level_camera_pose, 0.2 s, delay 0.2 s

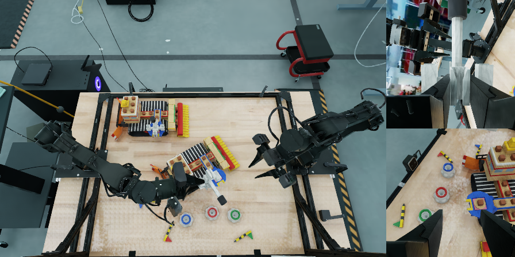R 204 727 198, -65 70 -31, -43 0 90, 35. L 25 700 154, 96 21 20, -14 94 -30, 16. Camera 1016, 0 90 43, 100 0 0
R551682300435570469457500590035 L506675289596521520486594470016

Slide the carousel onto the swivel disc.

R551682300435570469457500590036 L519677283597498523518568429000
